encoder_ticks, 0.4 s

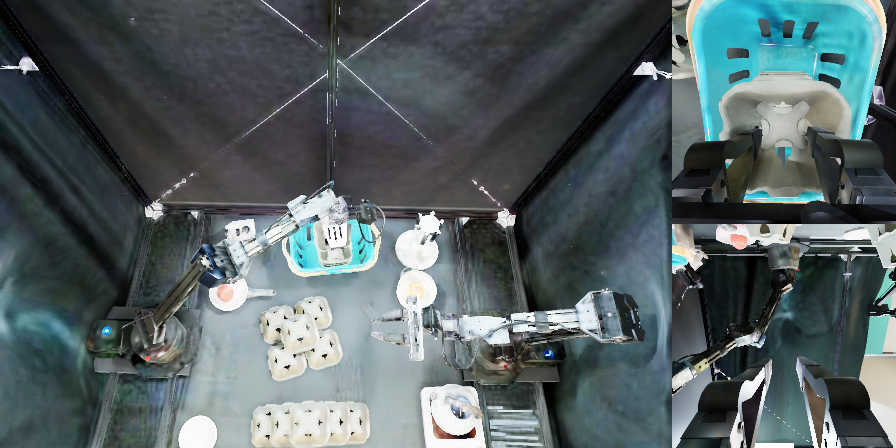R joints -2 -32 67 -3 -35 2, 0 -117 249, 0 100 -2, -100 0 0, 23. L joints 31 46 -58 -1 100 20, 276 -9 164, 2 -5 -100, 99 17 1, 40. Camera -223 -3 1254, 44 -1 -90, 2 -100 2
2022,1684,2814,2019,1650,2076,23,2396,2568,1386,2035,3182,2270,40

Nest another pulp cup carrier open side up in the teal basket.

2022,1684,2814,2019,1650,2076,22,2396,2571,1379,2034,3182,2270,61
